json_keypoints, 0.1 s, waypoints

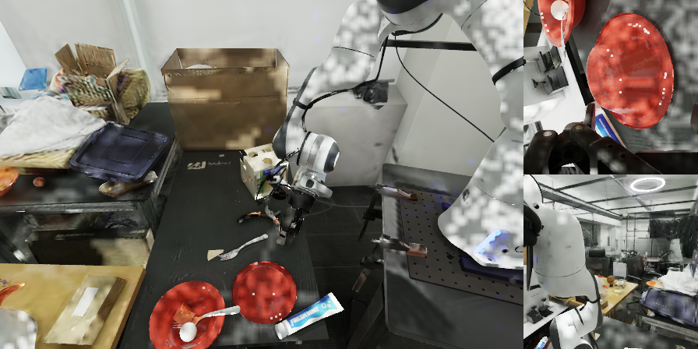R 431 76 77, 18 78 -59, -13 -58 -80, 87. Camera 342 545 725, 24 -74 -63, -95 -31 0
{"arm": {"points": [409.2, -18.6, 148.5, 437.7, 106.7, 120.5, 423.7, 44.4, 34.0]}}

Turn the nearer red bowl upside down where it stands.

{"arm": {"points": [402.9, -25.0, 177.3, 433.1, 100.2, 150.8, 417.6, 39.3, 63.5]}}
